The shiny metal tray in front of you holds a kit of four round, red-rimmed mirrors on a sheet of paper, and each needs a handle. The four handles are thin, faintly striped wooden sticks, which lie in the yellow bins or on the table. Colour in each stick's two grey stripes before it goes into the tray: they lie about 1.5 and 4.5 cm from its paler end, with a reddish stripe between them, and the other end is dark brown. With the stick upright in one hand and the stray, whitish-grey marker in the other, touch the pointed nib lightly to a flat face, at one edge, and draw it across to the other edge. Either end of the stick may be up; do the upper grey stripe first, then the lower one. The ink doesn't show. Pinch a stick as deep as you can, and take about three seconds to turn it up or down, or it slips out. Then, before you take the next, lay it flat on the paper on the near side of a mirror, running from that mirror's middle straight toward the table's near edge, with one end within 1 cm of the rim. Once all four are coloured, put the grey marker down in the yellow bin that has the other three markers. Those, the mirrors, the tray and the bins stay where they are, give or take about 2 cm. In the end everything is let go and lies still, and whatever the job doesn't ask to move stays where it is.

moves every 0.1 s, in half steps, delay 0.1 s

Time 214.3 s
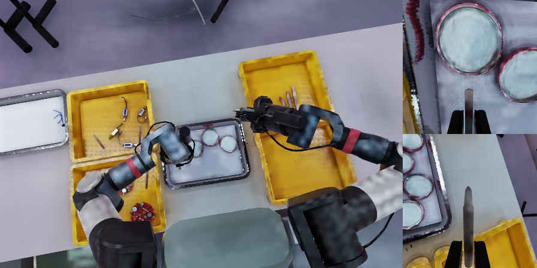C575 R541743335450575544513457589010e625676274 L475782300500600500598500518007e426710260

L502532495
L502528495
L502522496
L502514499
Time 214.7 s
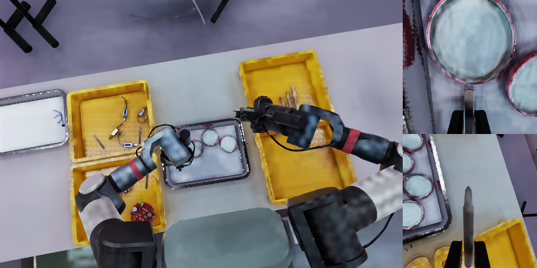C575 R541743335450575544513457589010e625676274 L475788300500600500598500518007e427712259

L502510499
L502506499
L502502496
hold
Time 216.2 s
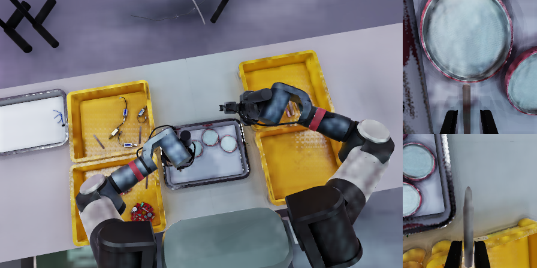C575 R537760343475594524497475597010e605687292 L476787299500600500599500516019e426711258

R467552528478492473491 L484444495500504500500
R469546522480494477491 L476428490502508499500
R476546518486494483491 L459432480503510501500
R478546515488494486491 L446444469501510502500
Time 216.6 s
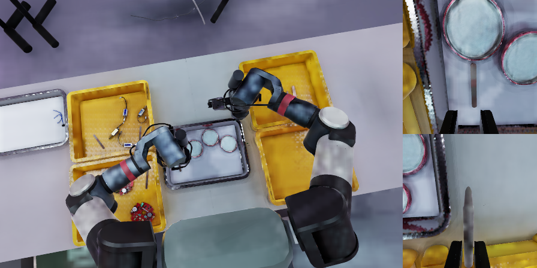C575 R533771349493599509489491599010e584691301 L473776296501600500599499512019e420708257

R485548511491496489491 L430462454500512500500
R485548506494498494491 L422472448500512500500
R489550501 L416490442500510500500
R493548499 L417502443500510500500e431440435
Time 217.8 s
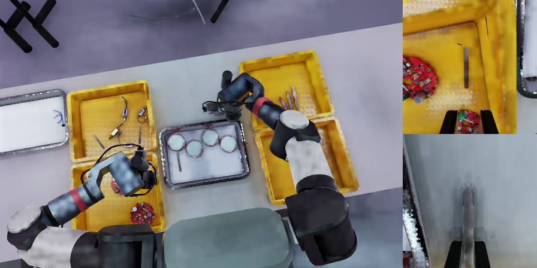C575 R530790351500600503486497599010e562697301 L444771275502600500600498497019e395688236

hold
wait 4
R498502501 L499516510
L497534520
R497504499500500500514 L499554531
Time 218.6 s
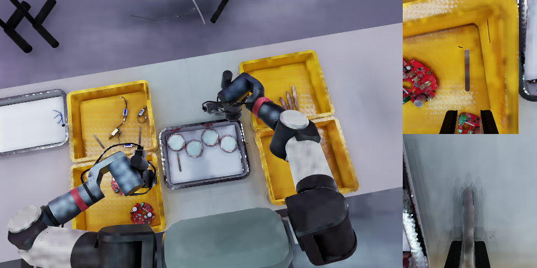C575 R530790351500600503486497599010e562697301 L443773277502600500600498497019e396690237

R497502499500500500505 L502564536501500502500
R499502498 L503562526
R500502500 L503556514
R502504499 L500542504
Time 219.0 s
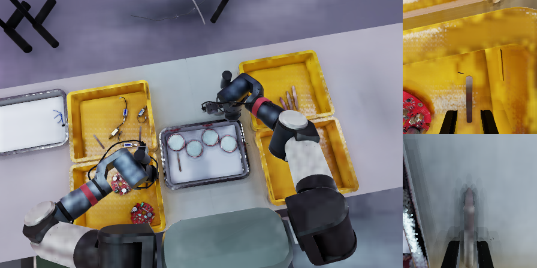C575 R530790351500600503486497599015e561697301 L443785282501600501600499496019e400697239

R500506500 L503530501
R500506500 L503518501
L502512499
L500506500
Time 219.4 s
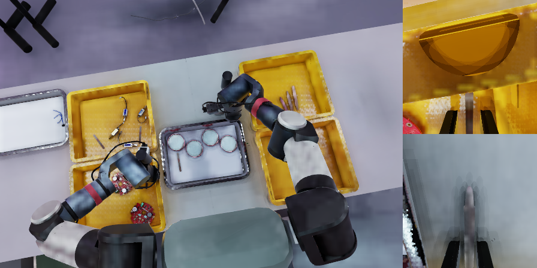C575 R530791351500600503486497599015e560697300 L443790283501600501600499497019e402699239

L501504497
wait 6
R500502500
L500504500
hold
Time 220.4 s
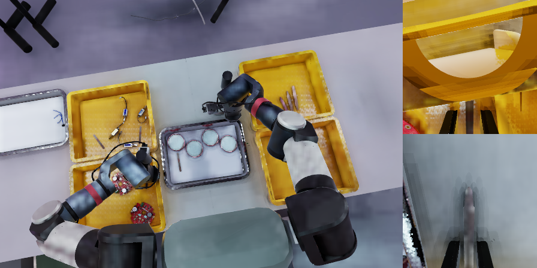C575 R530791351500600503486497599015e560697300 L443791283501600501600499496019e403700239

hold
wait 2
R499502498500500500485 L500502500500500500480
R499502498500500500485 L500502500500500500480
R502502499500500500491 L502498499500500500491
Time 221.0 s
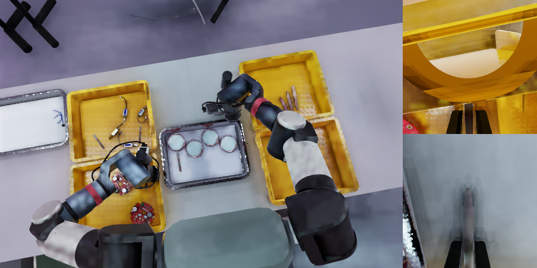C575 R530791351499600503486497599010e560697300 L443791283501600501600499496008e403700239

R502502499500500500491 L502498499500500500493
R502502499500500500491 L502498499500500500493
L499498498500500500493
R502492499 L499478498
R502484499 L500456500
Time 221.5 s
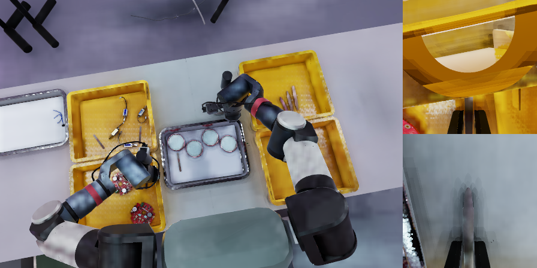C575 R529791351499600503486497599010e560697301 L443790283501600501600499497007e402699239

R505470502 L500424504
R505462502 L499400507500498500493
R505450502 L513408518502490492493
R505440502 L527426528505480484493
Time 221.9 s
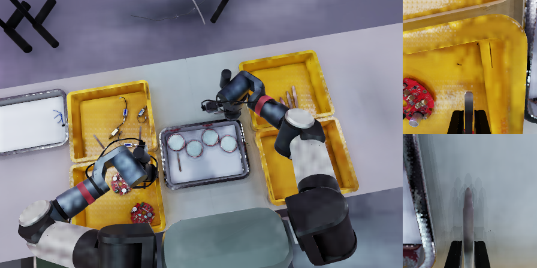C575 R529785350499600503486497599010e567695302 L444775282503600500600497499007e398693240

R509432500505500504491e563466515 L543444535505472476493
R510426497509502508491e578464509 L551454542505466472493
R519426494513502511491 L555460540501464469493e509518495
R518428487514504517491 L554464538501466469493e512524493
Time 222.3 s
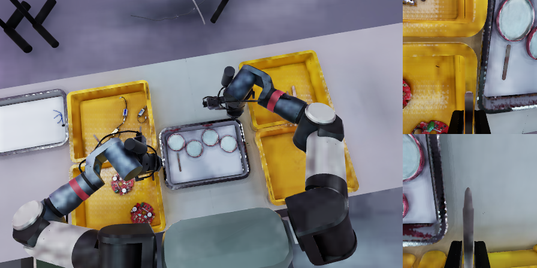C575 R530771349494600507487492599010e580689303 L454764289520598504596480520007e397691240

R522430485515506519491 L554466538498466469493
R522430485515504519491 L554466538496466468493
R520430486515504519491 L551466538495466466493
R520428486515506519491 L550466536493468467493
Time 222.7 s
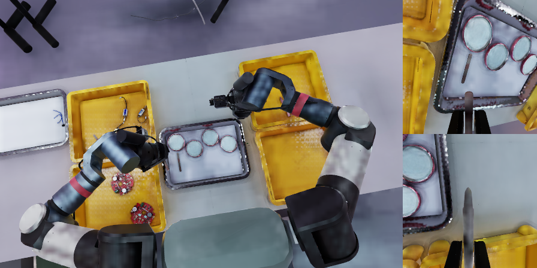C575 R532756346481596518493480598010e597684299 L465757297540591510581460543007e400696240

R512430484515506519491 L546470536490470466493
R504432482516504521491e558484460 L547468538489470465493
R484448479517504522491e542500465 L544470537487470466493
R469464478516506523491 L543470535487472466493
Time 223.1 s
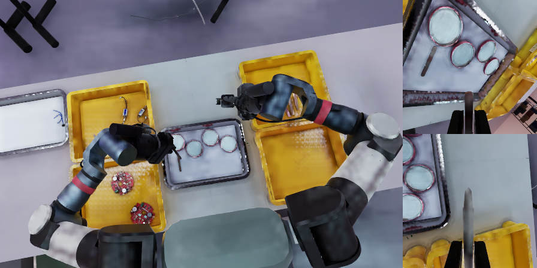C575 R533743343469591528499470595010e609679293 L474752303556581514560448560007e403700240

R458482478513504518491 L540472535485472465493
R454492484511504515491 L538472534484474463493
R452498484509502516491 L535474533481476462493
R457500485508500514491 L531474535479478463493
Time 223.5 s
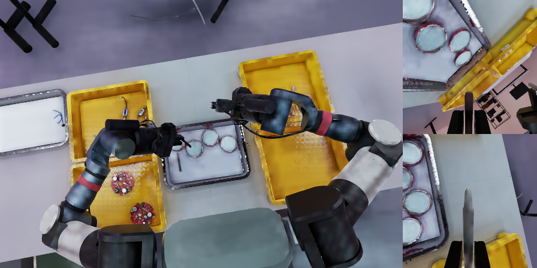C575 R525738340458582538508461592010e611683290 L482746310572567518533443576007e407705240

R465502487506500510491 L528474533479478463493
R468502488505502509491 L526472534481480462493e536532503
R474502487503502505491 L522476531478482462493e540530505
R479502487502500503491 L521478529477484463493
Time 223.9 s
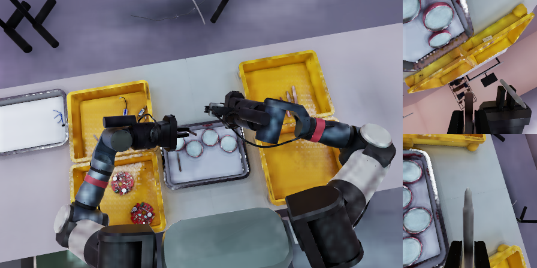C575 R516738337451576543512457589010e609689288 L489740317586546522503452588007e415711241

R481502490 L516478528475486464493
R481502490 L513478527476488461493
R481500490 L509480527476490461493
R481500490 L508480526474492462493
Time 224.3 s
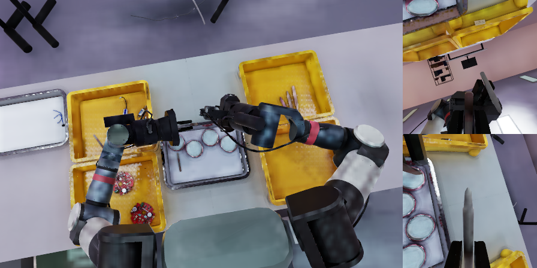C575 R513738335450575544513457589010e607692288 L492737322593528524485469594007e421715243

R481500490 L503478526475494464493
R481500490 L499480523477496463493
R484498493 L499486519482498471493
R488500495 L499490514486500480493
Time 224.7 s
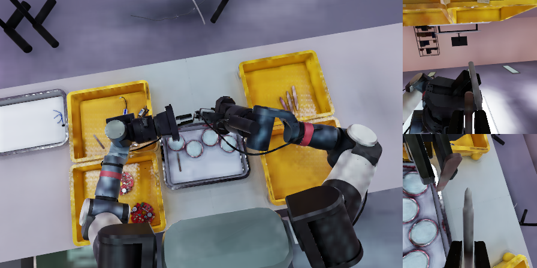C575 R509738333450575544513457589010e603694289 L493734327597505525475495597007e427718247

R495498498e490512499 L499490507494500490493
Re494510497 L500494504
L499494503
L498496501
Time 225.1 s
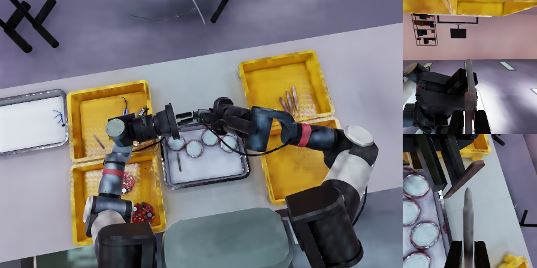C575 R507738332450575544513457589010e602696289 L493733328597500525475501597007e429718249

L498496501
L498496501
L498496501
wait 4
R498500497
R497498495
R496498493
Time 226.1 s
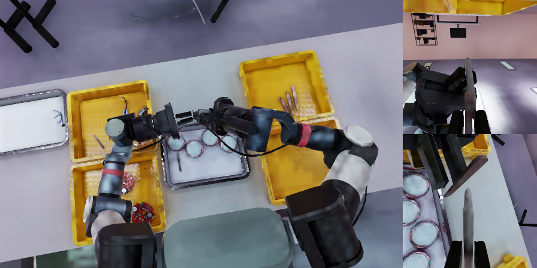C575 R507738332450575544513456589010e602696289 L492732328597500525475500597007e429718249

R497498495
R495500496
R495500496
R496500498
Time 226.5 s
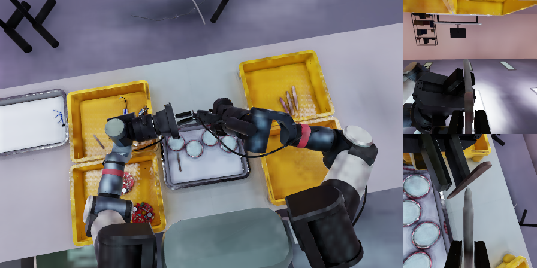C575 R507737332450575544513456589010e601696289 L492732328597500525475500597007e429718249

R496500498
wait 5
R500500496
R502500495
R501500493
R501500493
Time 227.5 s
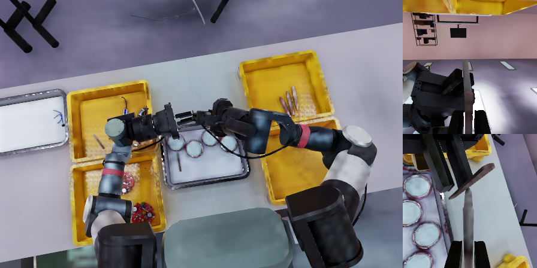C575 R507737331450575544513456589010e601696289 L492732328597500525475500597007e429718249

R501502493
R501502493
R502502495
R502500495
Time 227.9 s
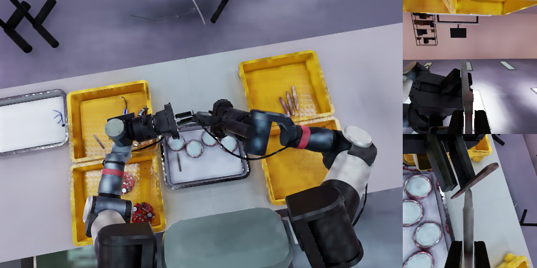C575 R507737330450575544513456589010e601697289 L492732328597500525475500597007e429718249

hold
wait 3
R501502497
R502502495
R502500495
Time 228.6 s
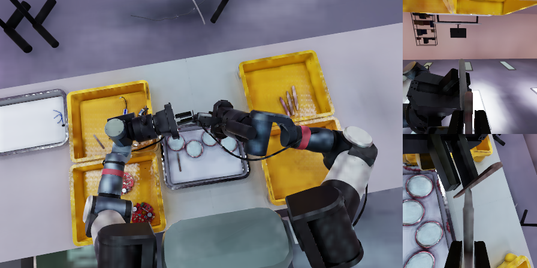C575 R507738329450575544513457589010e602697288 L492732328597500525475500597007e429718249

R502500496
R509500500
R513502502
R513508511
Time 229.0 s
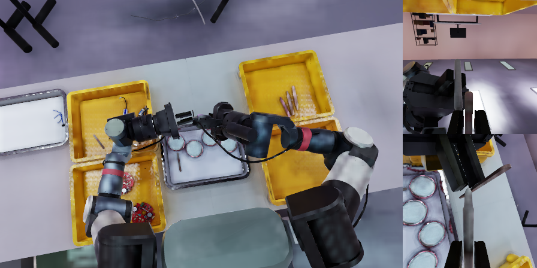C575 R507738328450575543512457589010e602697288 L492732328597500526474500597007e429718249

R512512516
R509520520
R506526522
R499528519
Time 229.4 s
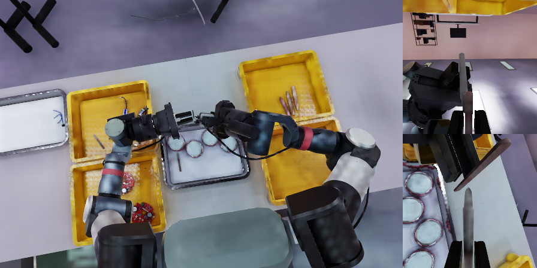C575 R509740331450575543513457589010e603697287 L492732328597500526474500597007e429718249

R496526514
R495518507
R495512503
R498506501
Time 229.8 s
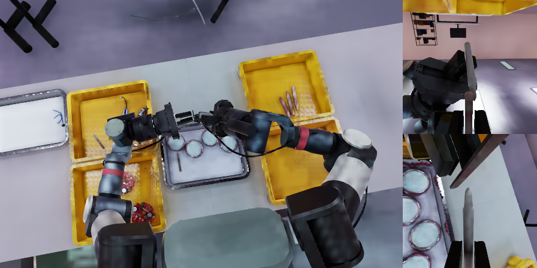C575 R508745332450575543513457589010e602698287 L492732328597500526474500597007e429718249

R501502502
R502500503
R502500503
R502500503
R502500503
R502500503
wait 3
R499500498
R497500495
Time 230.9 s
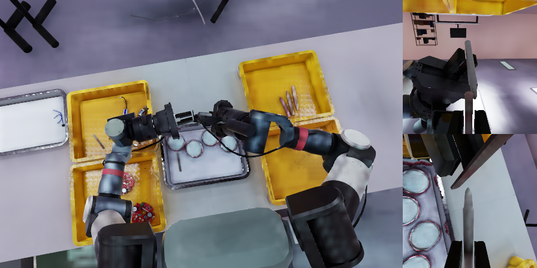C575 R508745333450575544513456589010e602699287 L492732328597500526474500597007e429718249

R495500491
R495502491
R493502492
R494502494
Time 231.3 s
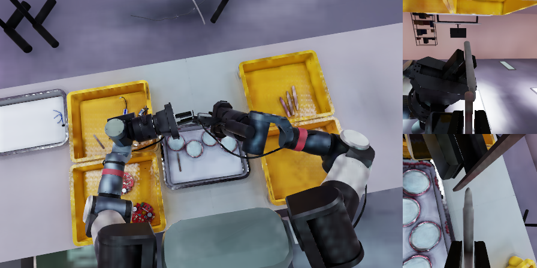C575 R507745332450575544513456589010e601699286 L492732328597500526475500597007e429718249

R495500496
R496500498
R496500498
R496500498
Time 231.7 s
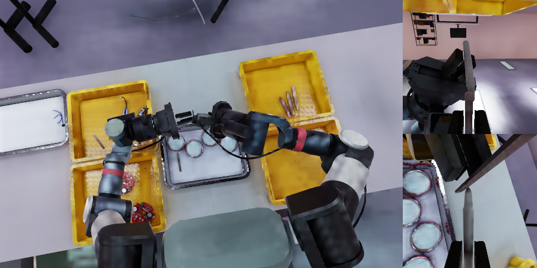C575 R507745331450575544513456589010e601700286 L492732328597500525475500597007e429718249

R496500498
R496500498
R496500498
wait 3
R500500496
R500500496
R502500495
R503500494
R503500494
R503500494
R503500494
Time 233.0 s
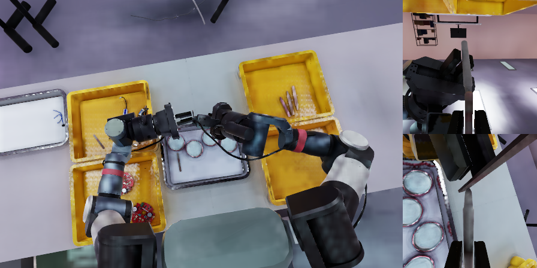C575 R507745330450575544513456589010e601700286 L492732328597500525475500597007e429718249

R502500496
hold
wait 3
R502500496
R502500496
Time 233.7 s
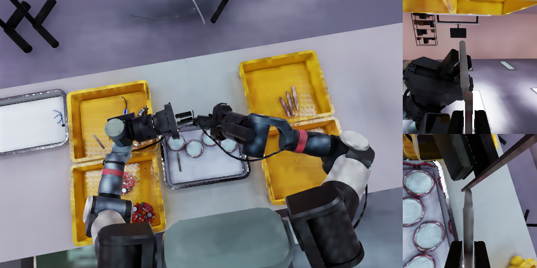C575 R507745330450575544513456589010e601700286 L492732328597500525475500597007e429718249

R502500496
R504502495
R508502498
R510502501
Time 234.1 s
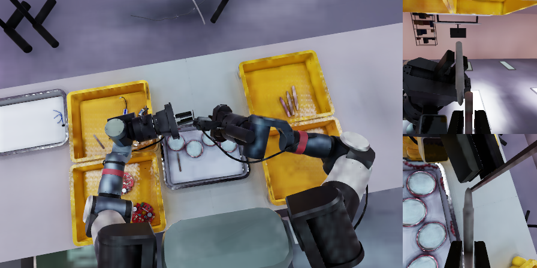C575 R507745328449575543513457589010e602700285 L492732328597500526474500597007e429718249

R527502508
R542500513
R573500523 L510504497507500512493
R593498526 L521508493515500522493
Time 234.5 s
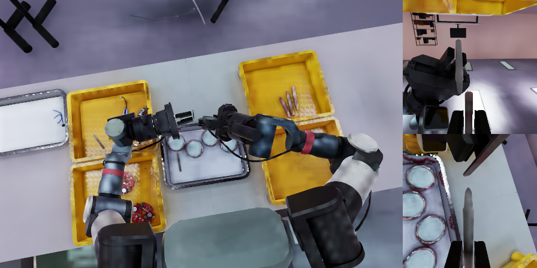C575 R513745329449575543512457589010e607696283 L493732328597501526474499597007e429718249

R604498526 L529512486519502530493
R601494521 L534518483521504537493
R588492517 L531516482522506538493
R575494515e536448475 L528518480523508537493
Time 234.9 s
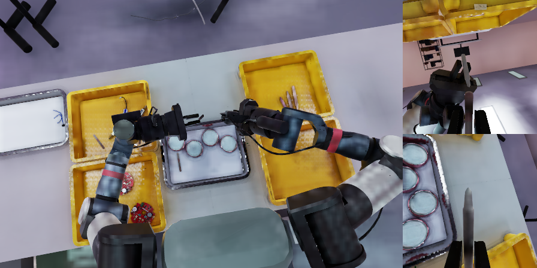C575 R531744333449574543513457589010e620683278 L499735326595519525479480596007e426717247

R554496511e523466480 L523522480524510539493
R542498509 L520522479523512540493
R522498506 L516520479522514538493
R510500506 L514522480522516538493
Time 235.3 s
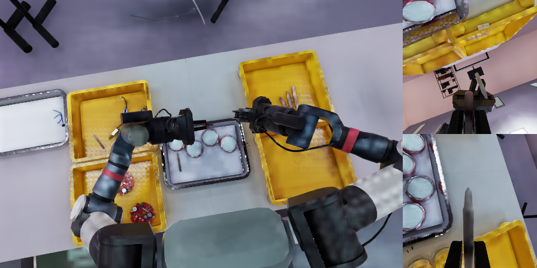C575 R540743335450575543513457589010e625676275 L504739322588541523494461592007e422714248

R502500503 L511526480522518538493
R502500503 L508526477521518537493
R502500503 L504530475516520537493
R504500502 L502530476516522537493
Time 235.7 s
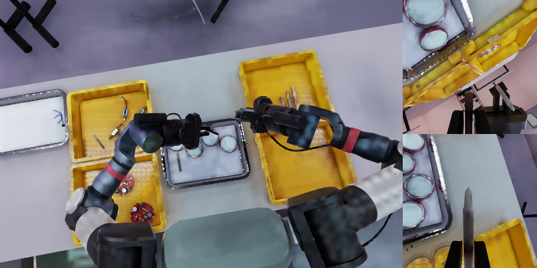C575 R541743335450575543513457589010e625675274 L506744318578559521514450585007e420712251

L498530476516524537493
L497534474514524538493
L492536474513526536493
L492536474513528534493
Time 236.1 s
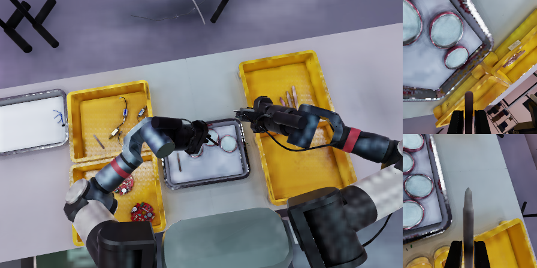C575 R541743335450575544513457589010e625675274 L506752312561578516545449573007e421709257

L490540474511528535493e518498520
L489540472508528535493e521500520
L489542469505530534493
L484544472505532534493
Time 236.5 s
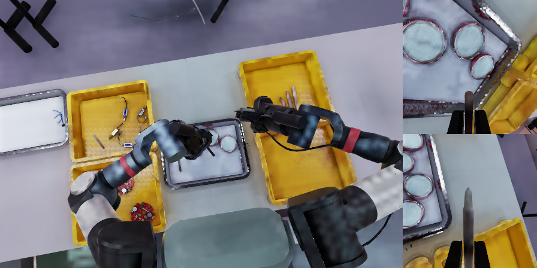C575 R541743335450575544513457589010e625675274 L503759307545588512567458561007e423708261

L482546471503532533493
L482548471503530533493
L482550471500532532493
L479552471498532533493
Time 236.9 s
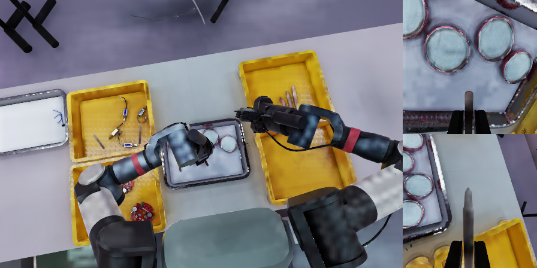C575 R541743335450575544513457589010e625675274 L499770300522597506589478539007e428707266

L479546475498528529493
L484540477495526524493
L487530485496518518493
L491522489498512513493
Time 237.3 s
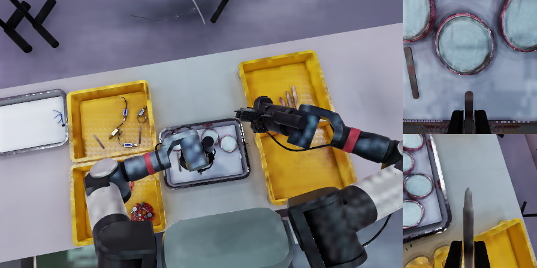C575 R541743335450575544513457589010e625675274 L495779295504600501598496521007e434707269

L495512496498506505493
L497504499
hold
hold
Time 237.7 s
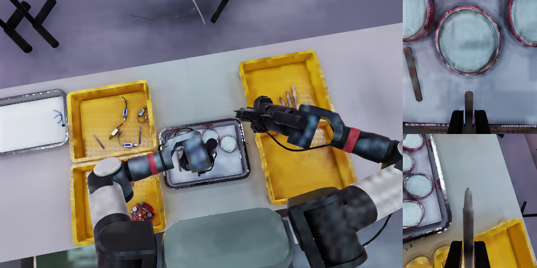C575 R541743335450575544513457589010e625675274 L495781294500600500599500517007e436708270

L500512500
L501524497
L502532495
L502534495
L500528496
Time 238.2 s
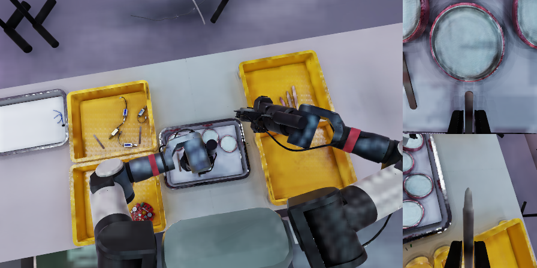C575 R541743335450575544513457589010e625675274 L495785294500600500599500517007e437709269

L500522496
L501516497
L499512498
L499506498
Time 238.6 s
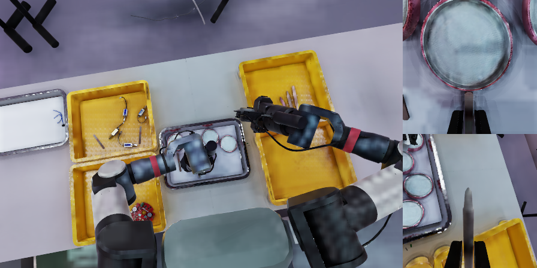C575 R541743335450575544513457589010e625675274 L495789294500600500599500517007e438710268

L499504498
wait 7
L500500500501500502514
L500500500501500502507
L499498498
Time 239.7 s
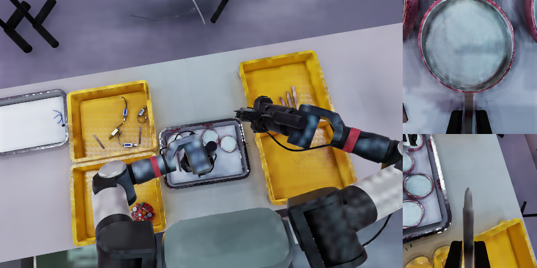C575 R541743335450575544513457589010e625675274 L495790294500600500599500517012e438710268

hold
L498478501500500500505
L497458502500500500506
L485422513502504499500
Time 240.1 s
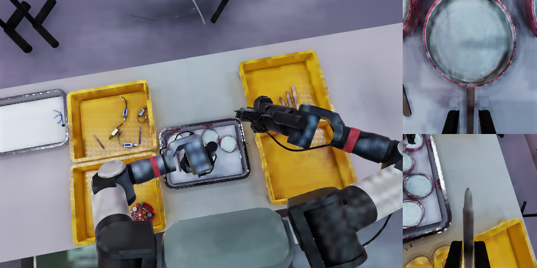C575 R541743335450575544513457589010e625675274 L494787293499600500599501517017e436709268

L468398520502506499500
L431412541504508500500
L402436553503510501500
L378468560501506502500
